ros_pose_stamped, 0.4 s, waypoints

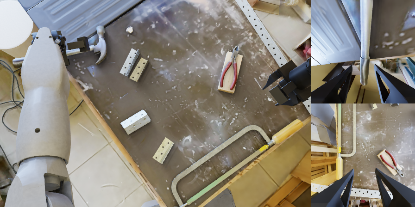R 508 -280 142, -15 40 -90, 94 33 -1, 54. L 834 310 40, 29 17 -94, -96 4 -29, 56. Camera 436 85 914, 17 -5 -98, -26 -97 0
right_pose: {position: {x: 0.5079, y: -0.2801, z: 0.1416}, orientation: {x: -0.565, y: -0.796, z: -0.124, w: 0.180}}
right_gripper: {position: 0.0540}
left_pose: {position: {x: 0.8337, y: 0.3101, z: 0.0399}, orientation: {x: -0.691, y: 0.702, z: -0.041, w: 0.166}}
left_gripper: {position: 0.0565}

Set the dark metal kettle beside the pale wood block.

right_pose: {position: {x: 0.5065, y: -0.2803, z: 0.1395}, orientation: {x: -0.566, y: -0.795, z: -0.122, w: 0.181}}
right_gripper: {position: 0.0543}
left_pose: {position: {x: 0.8349, y: 0.2955, z: 0.0229}, orientation: {x: -0.684, y: 0.709, z: -0.043, w: 0.163}}
left_gripper: {position: 0.0411}
